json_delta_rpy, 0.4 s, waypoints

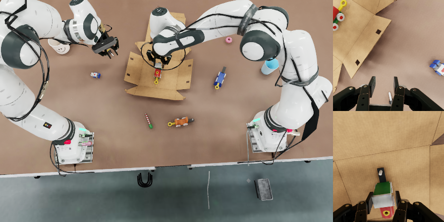R 374 39 59, -18 6 -98, -33 -95 0, 47. L 438 298 97, -13 -19 -97, -38 92 -13, 40. Camera -255 16 1139, 31 0 -95, -6 -100 -1

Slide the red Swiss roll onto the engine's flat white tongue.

{"right": {"position": {"x": -3.3, "y": -2.8, "z": 2.4}, "rotation": {"roll": -0.4, "pitch": -0.8, "yaw": 0.4}, "grip": 0.54}, "left": {"position": {"x": 58.2, "y": 35.5, "z": -12.1}, "rotation": {"roll": -2.3, "pitch": 12.6, "yaw": 7.8}}}
